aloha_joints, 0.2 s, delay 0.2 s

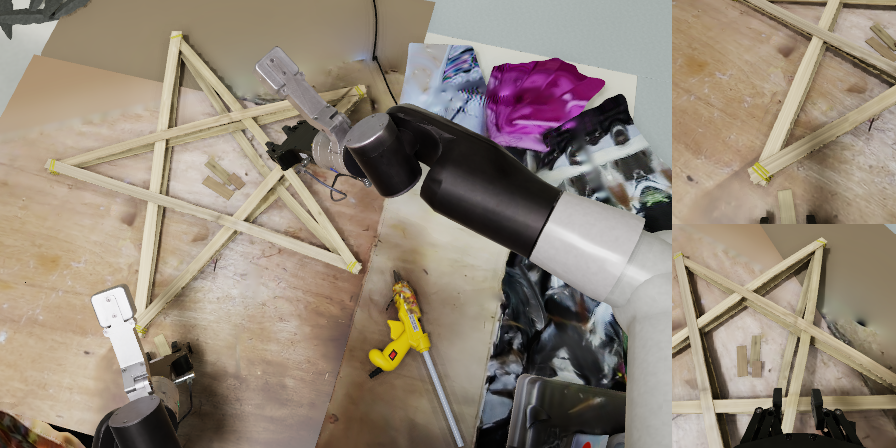R joints 71 31 -81 -72 83 37 -13, 632 -68 144, 61 37 -70, 52 -86 0, 28. L joints 5 13 18 -114 -58 58 58, 398 186 31, 56 5 -83, 10 -100 1, 35. Camera 169 -12 987, 35 -10 -93, -28 -96 0
[0.086, 0.232, 0.312, -1.988, -1.019, 1.007, 1.004, 0.51, 1.231, 0.543, -1.415, -1.263, 1.445, 0.644, -0.235, 0.40]

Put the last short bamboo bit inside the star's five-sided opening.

[0.043, 0.281, 0.361, -1.941, -1.068, 0.942, 1.018, 0.48, 1.231, 0.543, -1.415, -1.263, 1.445, 0.644, -0.235, 0.41]
